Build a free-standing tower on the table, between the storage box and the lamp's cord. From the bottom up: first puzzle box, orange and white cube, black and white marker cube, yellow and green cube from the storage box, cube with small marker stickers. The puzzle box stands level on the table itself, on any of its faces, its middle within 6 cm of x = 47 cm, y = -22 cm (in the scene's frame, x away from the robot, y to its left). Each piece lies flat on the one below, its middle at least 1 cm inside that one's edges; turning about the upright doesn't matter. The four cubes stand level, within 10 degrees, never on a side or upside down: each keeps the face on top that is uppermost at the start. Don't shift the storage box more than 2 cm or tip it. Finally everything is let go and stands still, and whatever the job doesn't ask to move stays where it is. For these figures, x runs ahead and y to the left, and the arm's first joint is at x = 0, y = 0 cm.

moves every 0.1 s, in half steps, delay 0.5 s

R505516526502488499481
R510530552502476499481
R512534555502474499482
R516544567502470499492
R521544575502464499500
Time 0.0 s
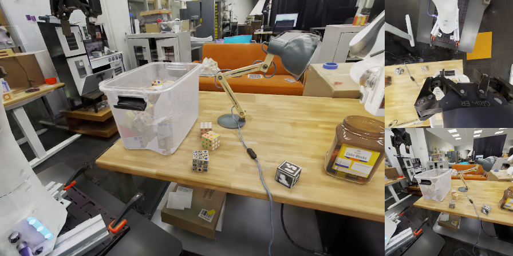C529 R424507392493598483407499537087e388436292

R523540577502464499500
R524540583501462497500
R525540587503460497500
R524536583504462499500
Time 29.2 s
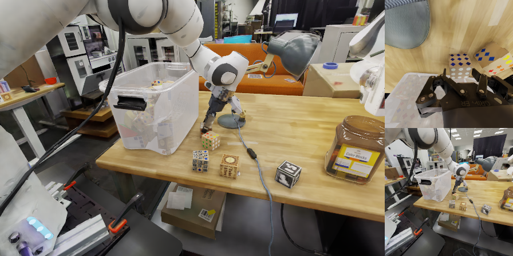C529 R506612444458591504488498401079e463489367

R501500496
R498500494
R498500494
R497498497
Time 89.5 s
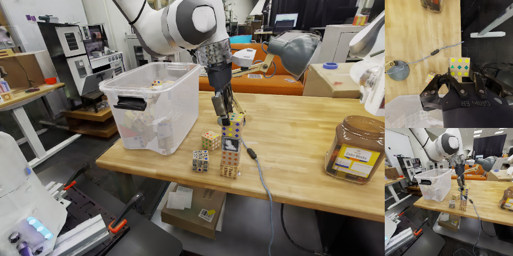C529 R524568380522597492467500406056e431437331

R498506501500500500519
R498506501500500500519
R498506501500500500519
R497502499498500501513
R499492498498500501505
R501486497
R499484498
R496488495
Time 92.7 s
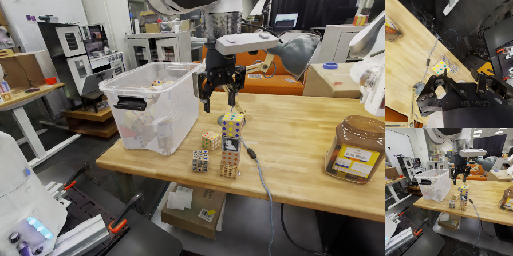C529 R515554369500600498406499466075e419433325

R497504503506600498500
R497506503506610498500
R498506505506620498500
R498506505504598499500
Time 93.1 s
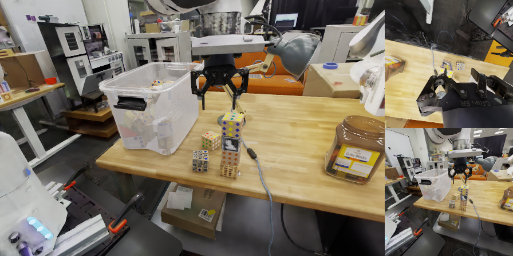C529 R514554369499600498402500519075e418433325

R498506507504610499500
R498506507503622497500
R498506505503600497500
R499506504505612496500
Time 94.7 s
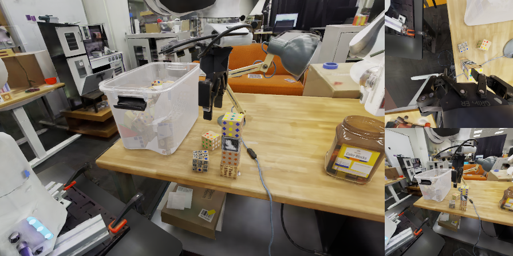C529 R508556364494600504549499587075e415432324

R476552494517556505500
R479554495516556503500
R484556497516556503500
R487558498516554503500
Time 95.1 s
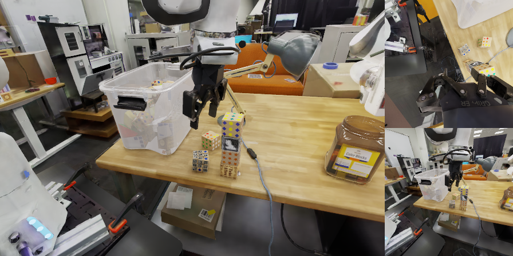C529 R502561362488598513569499572075e414432323

R491562499516554503500
R496566501515554501500
R499570503513554502500
R499572504513552500500
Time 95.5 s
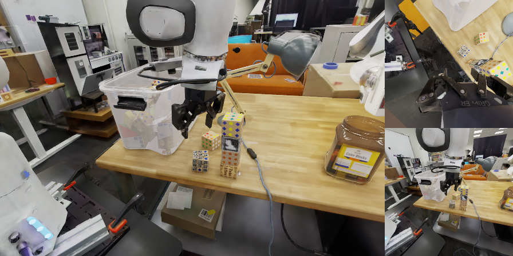C529 R497568362490597524585496552075e414432322

R501570504513548500500
R503564501510542498500
R504556499506534498500
R505544496502524499500
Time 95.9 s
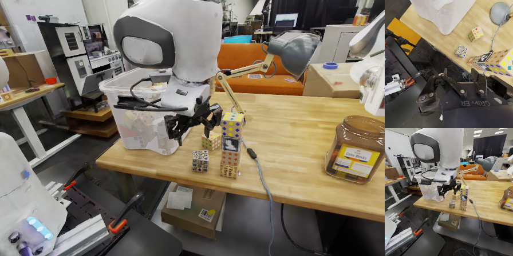C529 R495575363496594535596494527075e416432323

R505538496501520497500
R508534497501518497500
R509534497501518497500
R509536497499518498500
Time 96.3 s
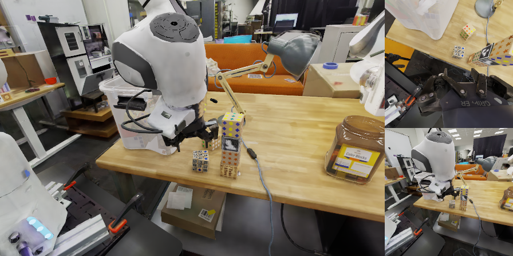C529 R495583365505590543600493502075e422434325

R511538496499520498500
R511538496499518498500
R509532495497512499500
R508528493496508499500
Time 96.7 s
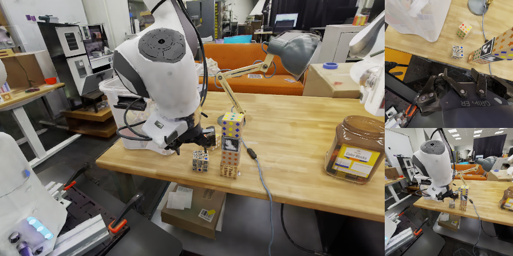C529 R494585365509589545600493495075e425434326

R508522493493504498500
R508520493493504498500
R508518493493504498500
R505518492494504500500
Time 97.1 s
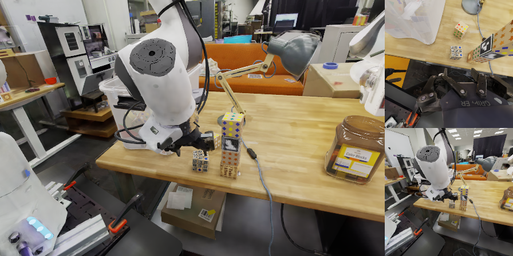C529 R495587366513587547599493487075e427435327

R504518494
R502514495
R503508497
hold
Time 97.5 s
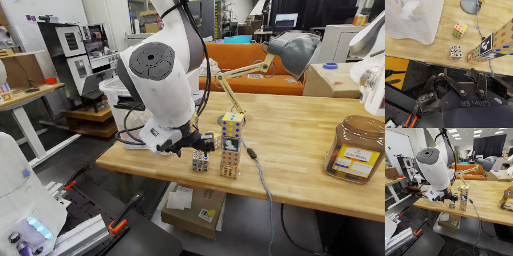C529 R495588366514588546599492486075e428436328

hold
R500496500
R500496500
R498496501
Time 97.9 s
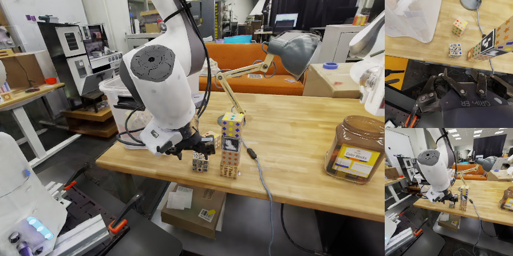C529 R496590365514589544599492485075e430436328

R498496501
R498496501
R498496501
R498496501
R498496501
R497506520
R496516542
R500528564
R504538571
R507546568
R510542545
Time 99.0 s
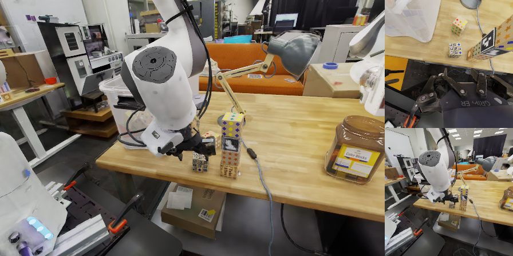C529 R496591365514589544598492484075e431437329

R514540533
R516538526
R515534524
R514532522
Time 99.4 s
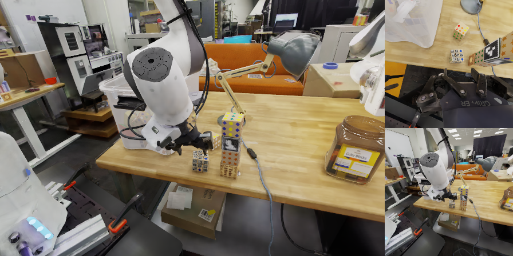C529 R495592375515588545598491485075e433438332

R512530521
R511528517
R511526517
R510526516
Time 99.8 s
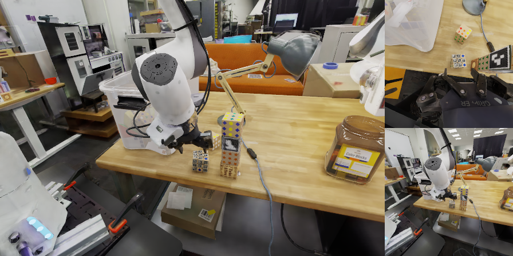C529 R496595380515588545598491485075e438441335

R509524514
R508522510
R506518504
R504516501
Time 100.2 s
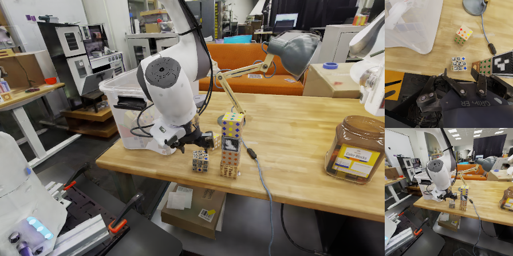C529 R497598383514588545598492485075e441443337

R504514499
R504514499
R504514499
R504512501
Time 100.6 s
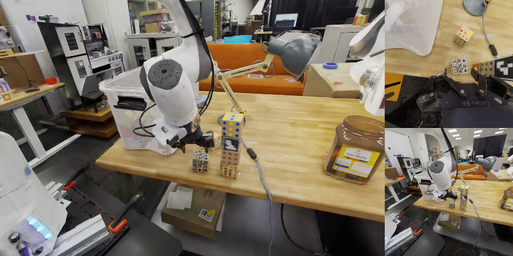C529 R497599385514588545598492485075e442444338

R504510501
R502506499
hold
hold
hold
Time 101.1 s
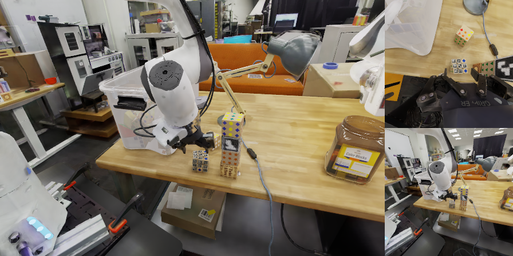C529 R497600385514589544598492485075e443445338

R502496499
R502496499
R500496500
hold
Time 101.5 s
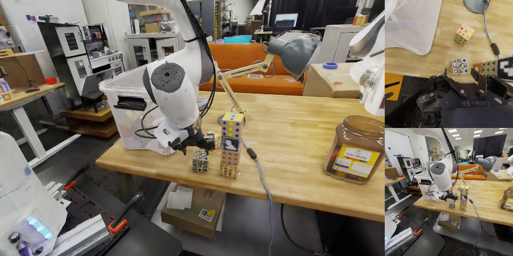C529 R498601385514589544599492485075e445446339

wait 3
R506510504500498500500
R513526512
R513538519
R512548521
R509552518
R507546514
R508540510
R510534509
R510532509
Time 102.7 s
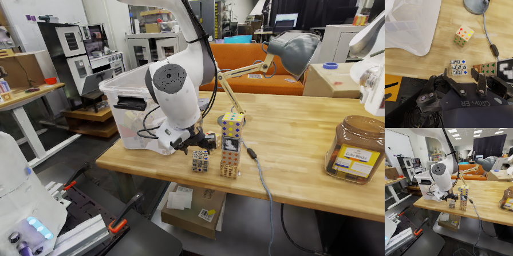C529 R499603388514588545599492485075e447448340

R509530507
R509532507
R506528504
R505524502
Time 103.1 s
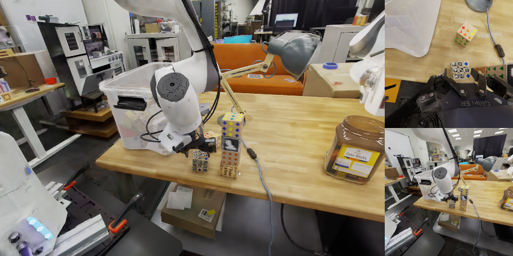C529 R499607389514588545599492486075e450451342

R504518501
R504514499
R504512499
R503512497
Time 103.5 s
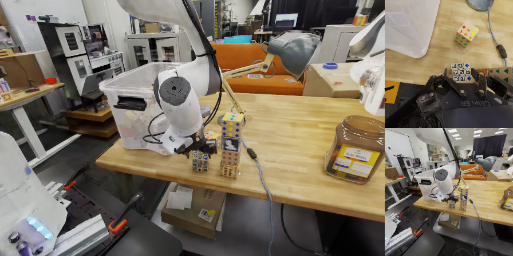C529 R500610391514588545599492486075e452453343

R504512499
R502510499
R502506499
hold
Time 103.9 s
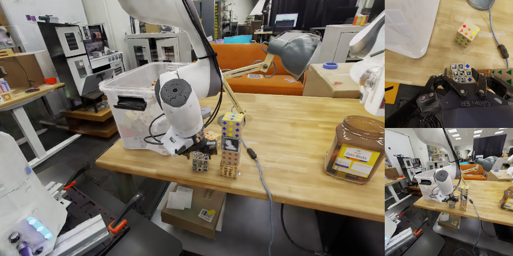C529 R500611391514588545599492486075e453454344

hold
hold
hold
hold
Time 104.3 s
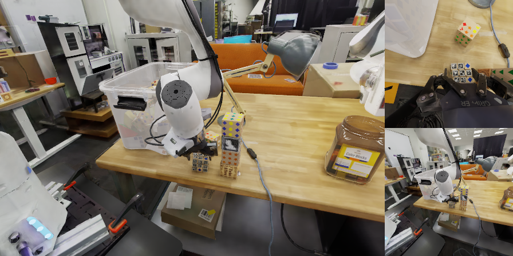C529 R500612391513589544599492486075e454455345

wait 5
R498496501502498499460
R498496501502498499460
R498496501502500499460
R498496501502500499460
R498498501502500499460
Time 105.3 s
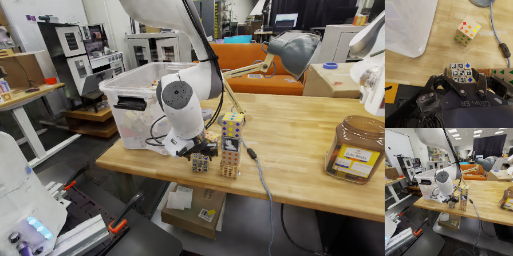C529 R501612391514589544599492486075e454455345

R498498501502500499460
R498498501502500499460
hold
hold
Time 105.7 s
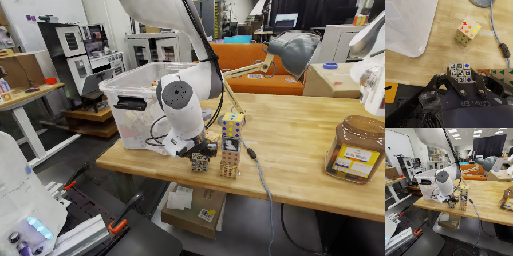C529 R501612391514589544599492486062e454455345

hold
hold
R495486493
R491474488
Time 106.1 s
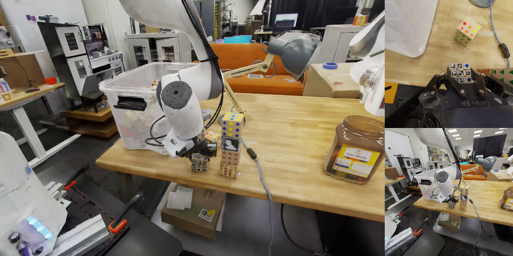C529 R501612391514589544599491486062e454455345

R488454479
R485436471
R480402456501502502490
R473372444
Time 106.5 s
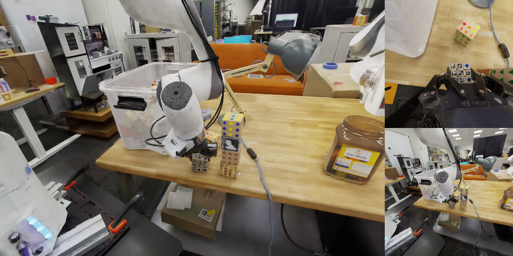C529 R501612391514588544599491486062e453454344

R471350436501508504490
R469336432501510504490
R470330434501512502490
R470330434501514502490
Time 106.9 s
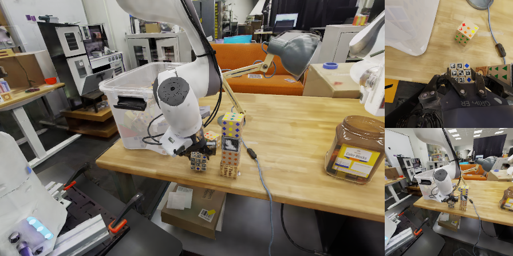C529 R500607387514589544599491486062e448449341

R480330439501514502490
R492332441499514503490
R520338455499516503490
R543344465498516501490
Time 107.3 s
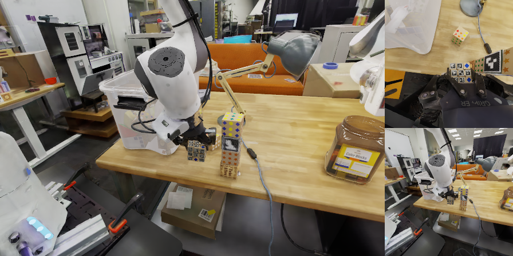C529 R498587379514589544598493483062e430438332

R564380490498516501490
R579414507496514501490
R592442526497512503490
R579468525495508504490
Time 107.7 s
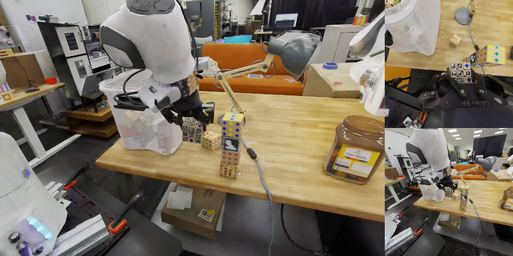C529 R498561372516588545597494477062e404432323

R589484534495508504490
R599492539495508504490
R609494543495510504490
R599496539497508503490
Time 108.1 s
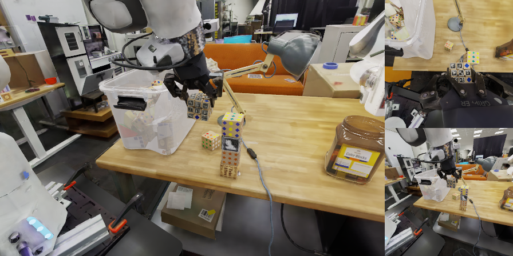C529 R505547371519588544596494472062e395432321

R588518532499508503490
R573536525498508501490
R564546519496508499490
R557544518496506499490
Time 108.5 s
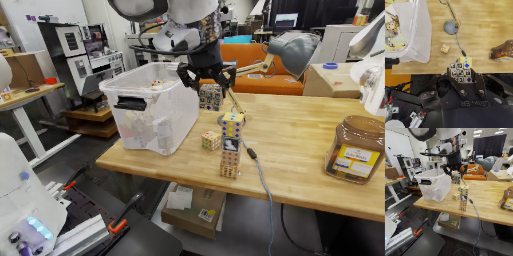C529 R513545376519588543595495470062e401431323

R554536519497506499490
R551526518499506498490
R548520516499506496490
R544516516499504496490
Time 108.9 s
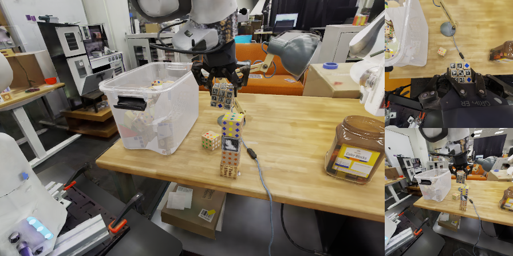C529 R520548378518589543595497468062e410432324

R540516515
R535510515
R535510515
R534510513
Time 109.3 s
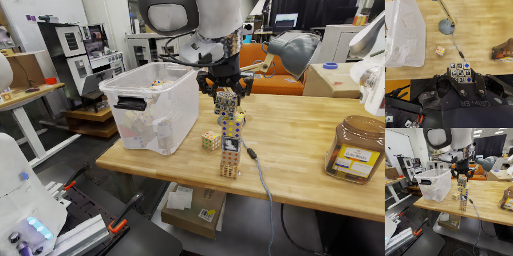C529 R522553379517589542594497467062e417433325

R534506513
R535504515
R533502516
R533502514
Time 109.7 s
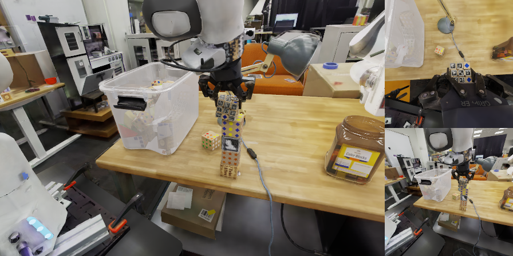C529 R523556379517589541594498466062e419433325

R533502514
R533502514
R528502513
R520502508
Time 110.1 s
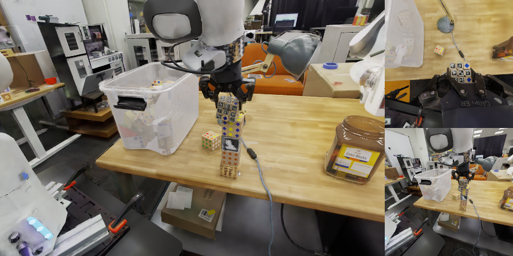C529 R523556379517590541594497466062e420433325

R511500502
R504500499
hold
R495500498
R495500498
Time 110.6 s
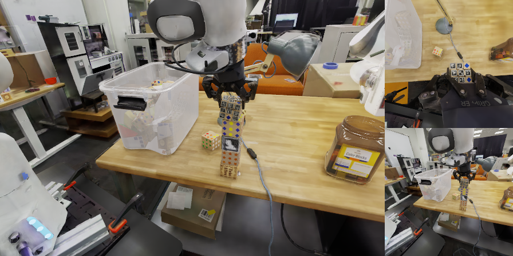C529 R527557381519589541594496465062e422434326

R495500498
R495500498
R495500498
R495500498
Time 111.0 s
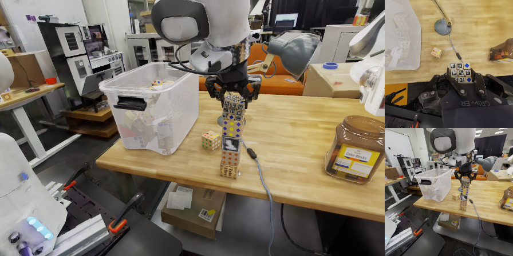C529 R527557381520589542594496465062e424434326

R495500498
R495500498
R495500498500500500525
R495500498500500500525
R495500498500500500525
R496498499500500500520
R497496499500500500511
R500496500
R500496500
R500496500
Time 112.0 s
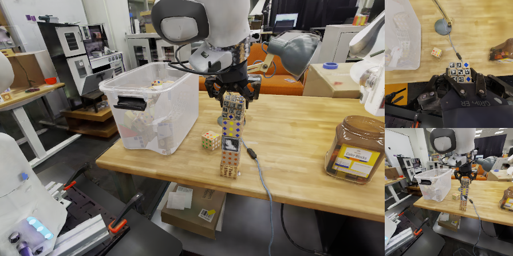C529 R527557381519589541594496465076e424434326

R500496500
hold
hold
hold
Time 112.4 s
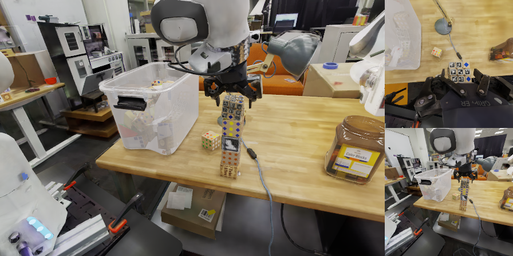C529 R527557381519589541594496465087e424434326

hold
hold
hold
R495462491
R490426484
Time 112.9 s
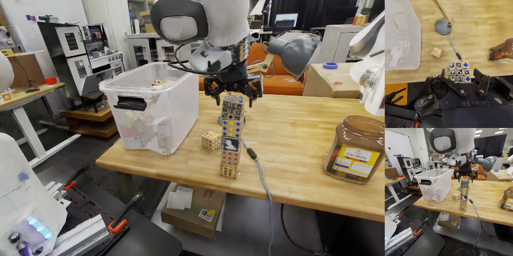C529 R527556381520589541594496465087e422434326

R478390461
R466370440
R453390423
R443422412
R440452415
R450476433
R457484441
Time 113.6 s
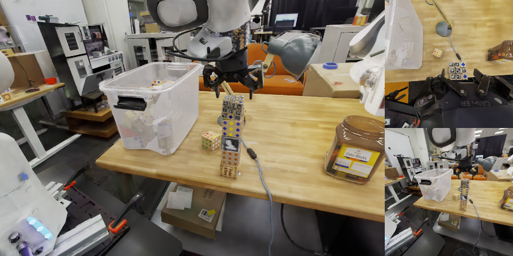C529 R526545378519589542594496466087e414432324

R465488449
R470490453
R474490458
R481490464
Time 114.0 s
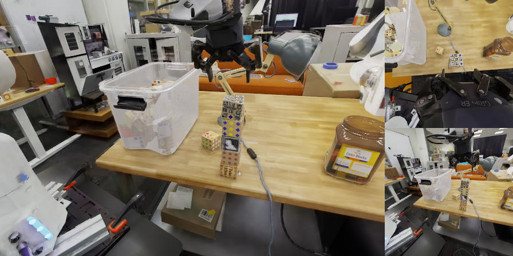C529 R518534366520589542593496464087e398432322

R485490469
R486490473
R489492474
R489492476
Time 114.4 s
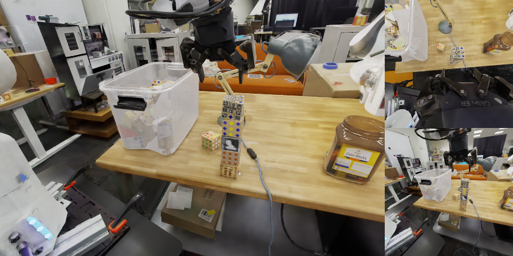C529 R513533360520589542593497463087e391432322

R491492476
R493492479
R496494484
R500496487
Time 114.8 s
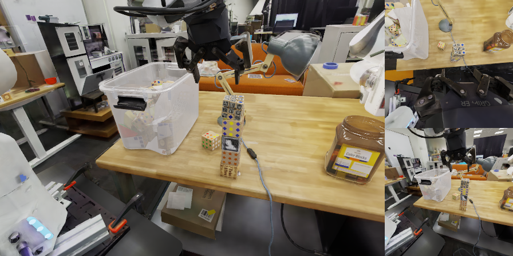C529 R511532357520589541593496463087e387433321

R501496491
R503496490
R503496490
R504496492
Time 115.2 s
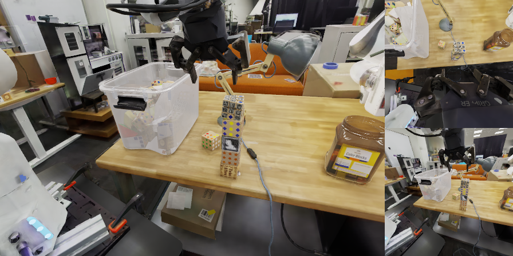C529 R510531356520589541593496463087e385433321

R505496496
R504496501
R505496502
R503496503
